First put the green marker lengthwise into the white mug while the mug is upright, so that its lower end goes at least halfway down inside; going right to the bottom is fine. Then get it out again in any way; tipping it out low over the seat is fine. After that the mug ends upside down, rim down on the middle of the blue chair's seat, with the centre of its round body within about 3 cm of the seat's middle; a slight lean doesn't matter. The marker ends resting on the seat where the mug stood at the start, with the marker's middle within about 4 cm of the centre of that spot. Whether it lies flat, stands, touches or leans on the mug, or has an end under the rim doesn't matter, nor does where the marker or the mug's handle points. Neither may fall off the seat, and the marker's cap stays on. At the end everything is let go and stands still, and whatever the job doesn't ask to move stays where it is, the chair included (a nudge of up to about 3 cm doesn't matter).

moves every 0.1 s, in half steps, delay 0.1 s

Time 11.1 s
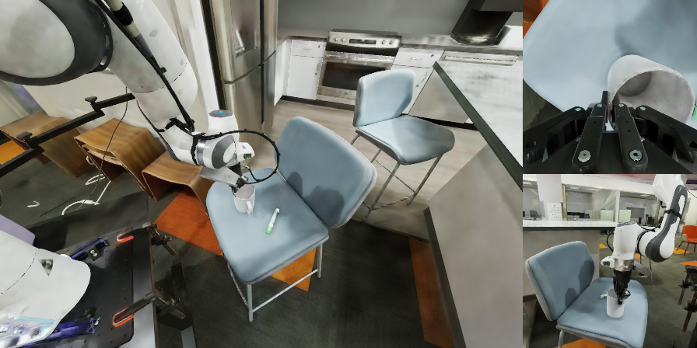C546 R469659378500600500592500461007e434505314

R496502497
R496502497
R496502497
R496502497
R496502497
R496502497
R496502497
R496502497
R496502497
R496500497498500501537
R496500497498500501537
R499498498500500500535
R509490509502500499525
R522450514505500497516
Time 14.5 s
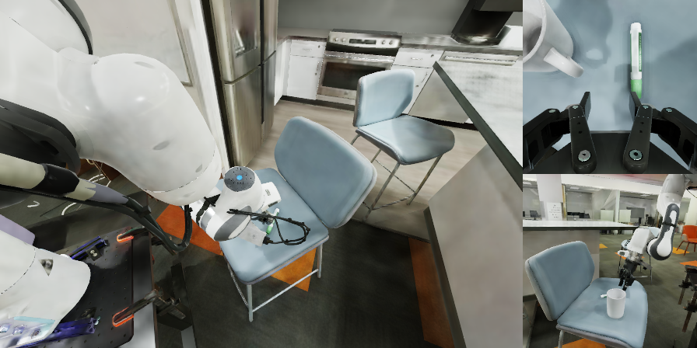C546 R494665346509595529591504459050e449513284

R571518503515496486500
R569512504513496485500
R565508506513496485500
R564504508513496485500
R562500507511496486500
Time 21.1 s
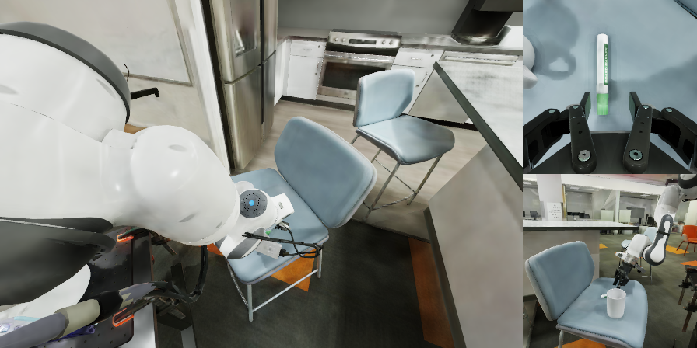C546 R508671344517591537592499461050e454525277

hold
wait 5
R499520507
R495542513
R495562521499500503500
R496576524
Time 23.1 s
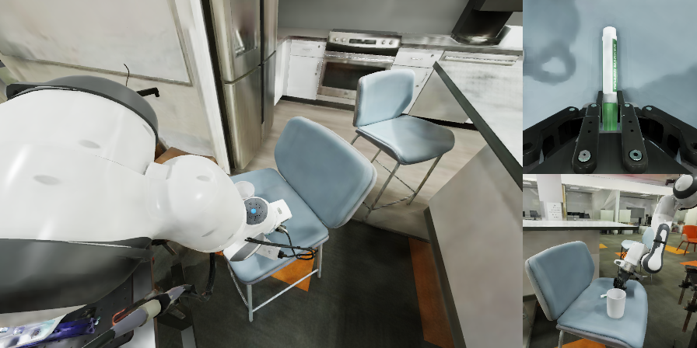C546 R507682348516591539592501461018e456536279

R501506497497500499483
R501506497
R501506497
R501506497
R501506497
R497462499489498501490
R495420498481496503490
R489380501467490505490
R480352496454486507490
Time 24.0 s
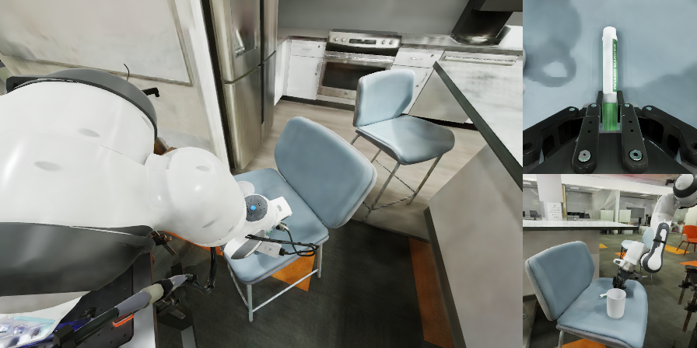C546 R508679349516591537593498464018e455532282

R471334492446486509490
R463330487443486510490
R456332484443486510490
R452338479442486509490
R451348477442486509490
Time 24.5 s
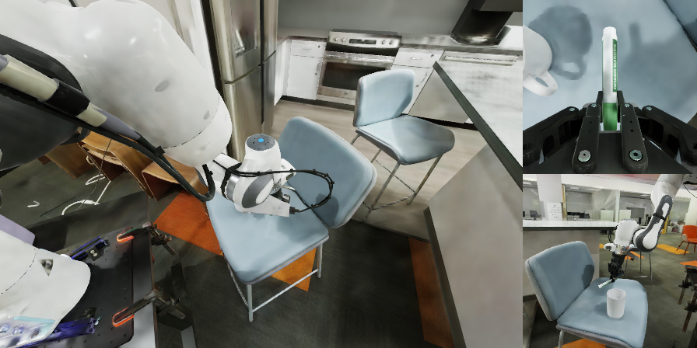C546 R508653353511599511597491479018e445508291

R449356478444486508490
R445380487444486510490
R443402497444484510490
R437432509446482509490
R433456518446482509490
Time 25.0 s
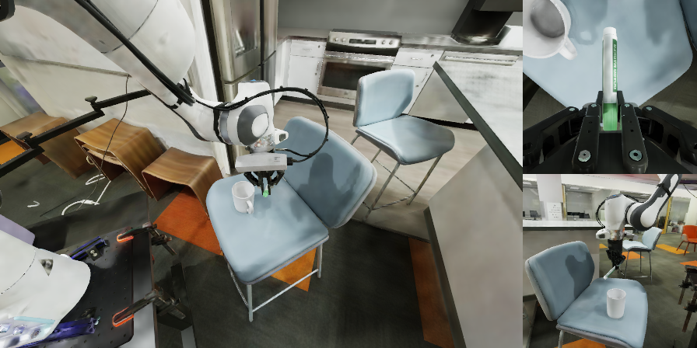C546 R502633353509598481599489492018e433494299

R435470521445480507490
R442476522445480505490
R451480522446482504490
R462484519452486502490
R473488513458490501490
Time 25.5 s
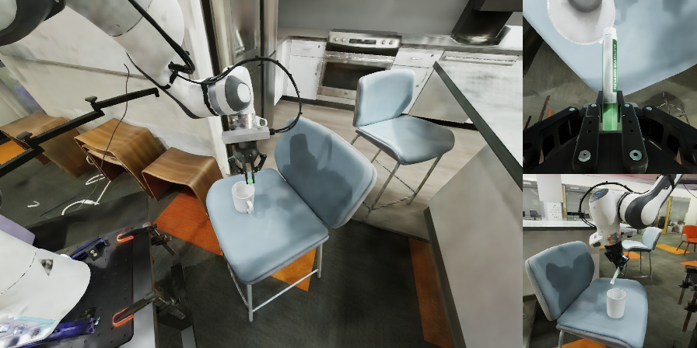C546 R487627360510587451599494510018e428496312

R488490504470494499490
R493488499475496499490
R495486494478496500490
R495482494478496500490
R492482497478496500490
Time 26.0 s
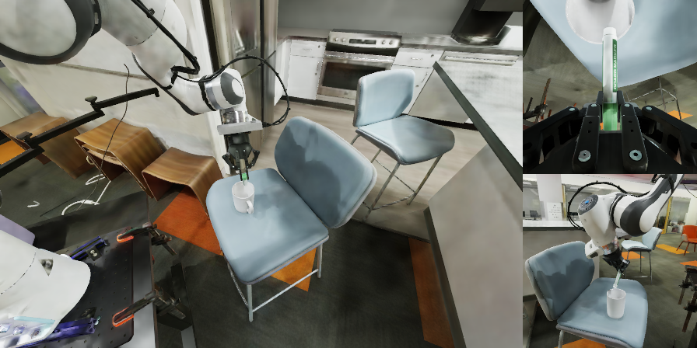C546 R483627364513579439599497517018e427502321

R490482498478496500490
R492482497480496501490
R494482496482496500490
R496482496482496500490
R500482491487498500490
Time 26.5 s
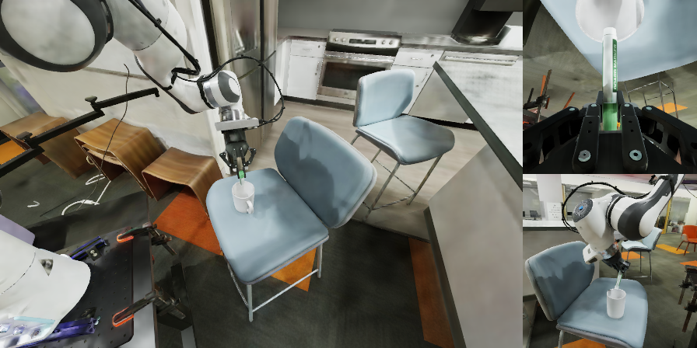C546 R480626365514574434598499520018e427505325

R502484490488500499490
R505484488490500498490
R505482487491500500490
R505482487491500500490
R502482486491500500490
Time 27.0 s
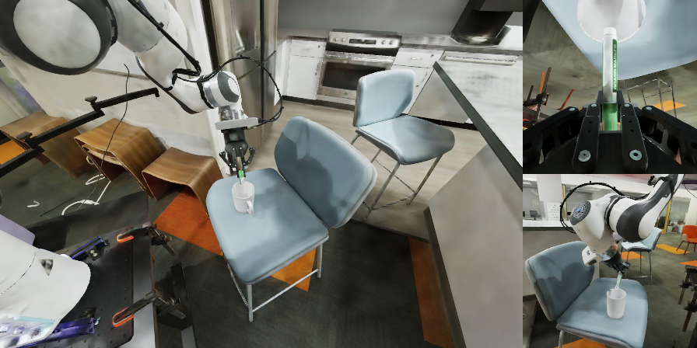C546 R480626366514572433598500521018e426506326

R502482486491500500490
R502484486491500500490
R502484486493500499490
R502484486492502497490
R503484487492502497490
R503484487492502497490
R503484487492502497490
R501512493492500497490
R499542498492500497490
R500558504493502499490
R500578509495502498490
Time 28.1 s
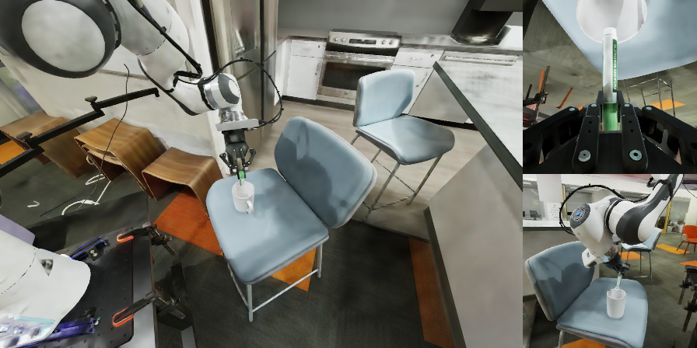C546 R480629366515571431598501522018e427508327

R503582514
R503580516
R505558515
R508548516
R510538515
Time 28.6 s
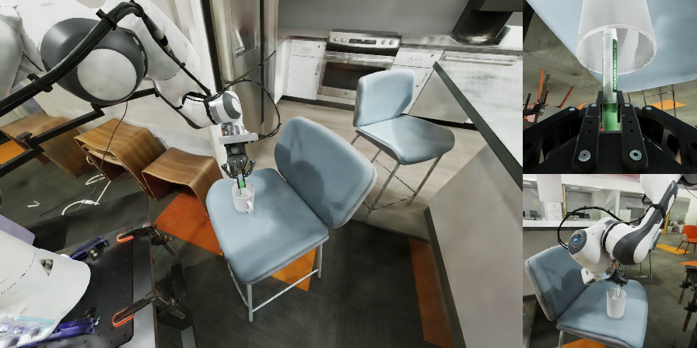C546 R479642367514569429598502522018e429518332

R509534513502504495490
R506532513
R505530511
R504526509
R506522508
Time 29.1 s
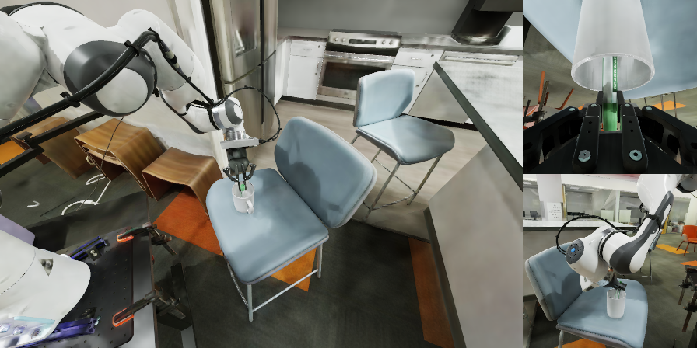C546 R479648369514569429598502521018e430525334

R505516506
R505516506
R505516506
R505514506
R504510504
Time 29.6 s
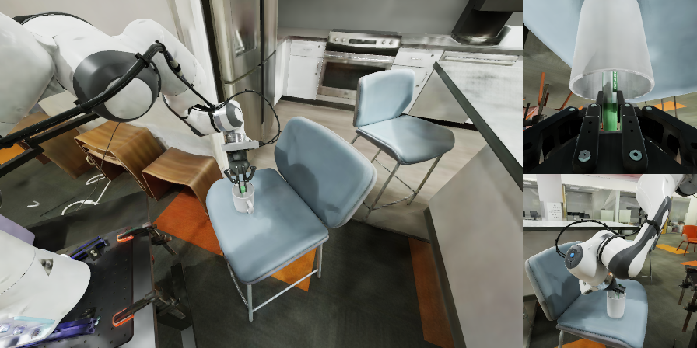C546 R479652369514569429598502521018e430527335

R504506504
R504502504
R505500502
R505500502
R504500500
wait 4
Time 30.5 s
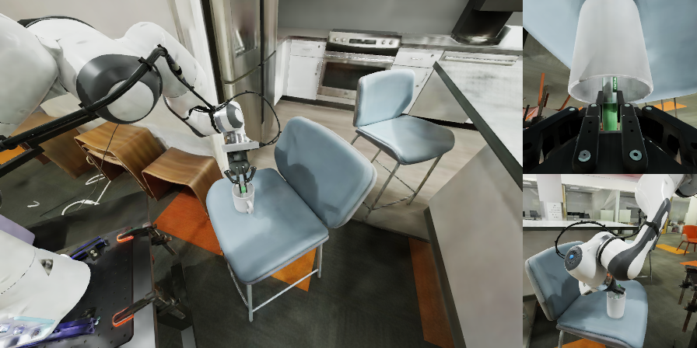C546 R479652370514569429598502521018e430528335

hold
hold
hold
hold
hold
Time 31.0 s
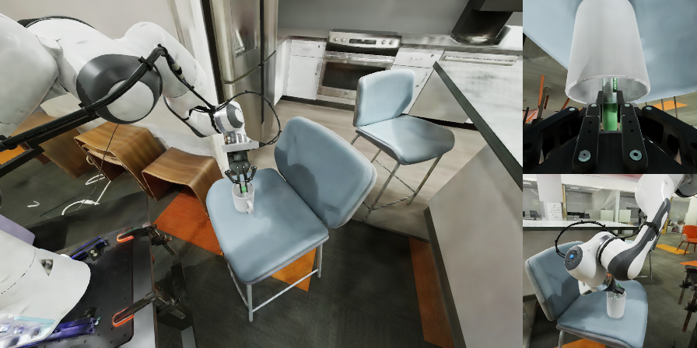C546 R480653370514569430598500520018e430528335

hold
R501454488
R503408479
R505368469
R505340460502498504490
R514352466509498509490
R522378476516496514490
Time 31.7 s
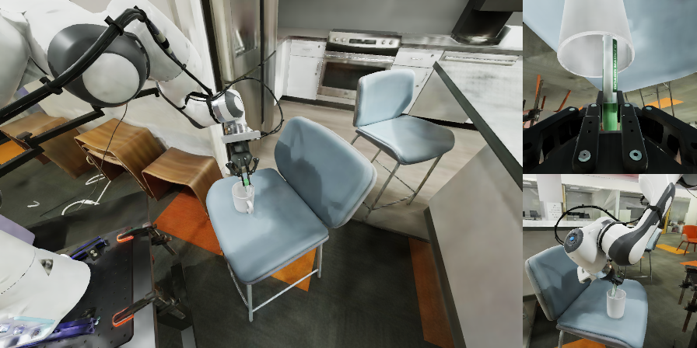C546 R484639370518570431598496521018e429519332

R535426494525496519490
R549470514536494523490
R542496517533496522490
R546508526536494523490
R552510537538494523490
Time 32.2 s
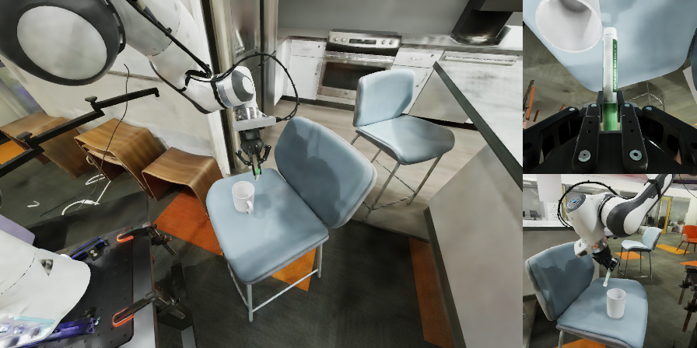C546 R495627370516581444597498524018e431508323

R547506541535494521490
R556512546539494521490
R561522552543492523490
R547524546537494522490
R541548538540494523490
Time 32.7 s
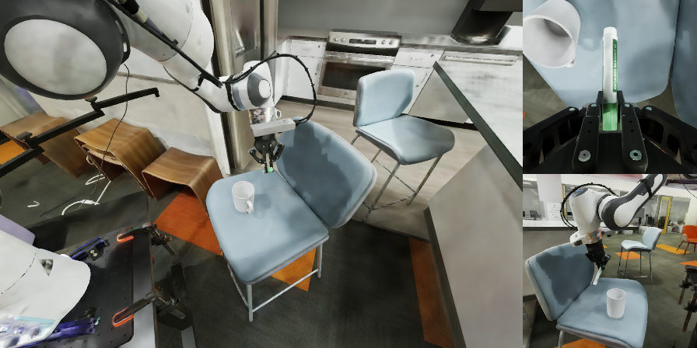C546 R506629376511592463596500528018e436510316

R532568538545494523490
R520562532537494520490
R515572526538494519490
R511578528541492520490
R509570527538494519490
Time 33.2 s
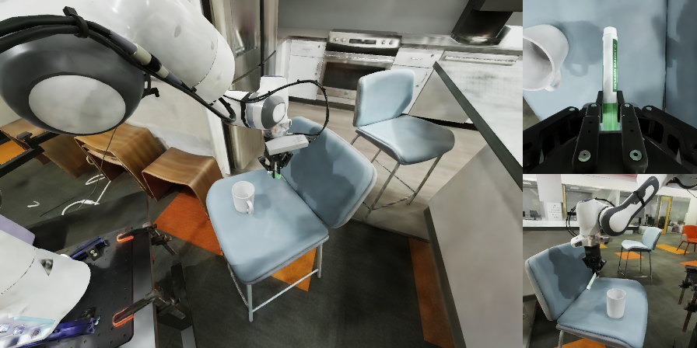C546 R512640379504599484595501531018e443516310

R509578522541494520490
R510582524543492519490
R510570524540492518490
R512576525542494517490
R518578527546494517490
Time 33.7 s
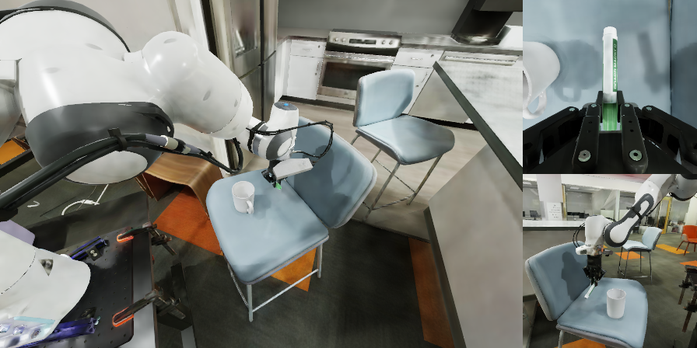C546 R513655381497600502594502535018e449525304

R519568529543494515490
R522570527541494515490
R524564526537496513490
R525558528535496512490
R522544527531498509490
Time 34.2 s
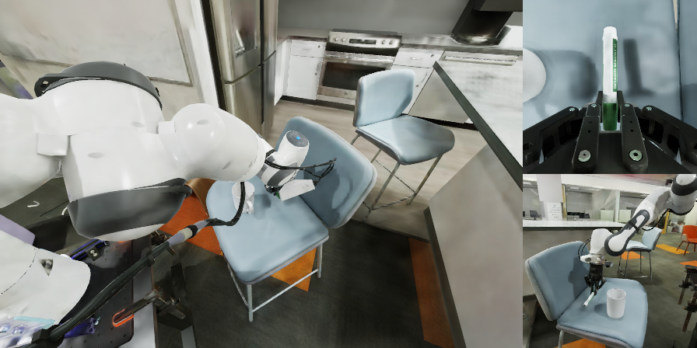C546 R514670382487596523592502540018e455541296

R520536523526500507490
R520526522521500505490
R520520517517500503490
R519514515514500502490
R516512514513500503490
